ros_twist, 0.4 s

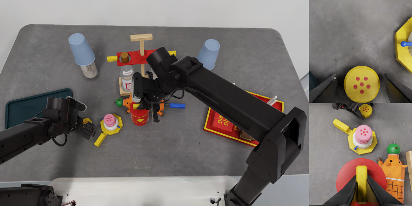R 289 17 164, -5 56 -83, 100 9 0, 12. L 286 236 15, 41 -22 -88, -48 -87 -1, 60. Camera -2 -12 747, 46 -3 -89, -1 -100 3

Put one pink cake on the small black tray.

right_twist: {linear: {x: 0.000, y: 0.000, z: 0.000}, angular: {x: 0.00, y: 0.00, z: 0.00}}
right_gripper: {position: 0.000}
left_twist: {linear: {x: -0.033, y: 0.007, z: 0.075}, angular: {x: 0.00, y: -0.01, z: 0.01}}
left_gripper: {position: 0.064}
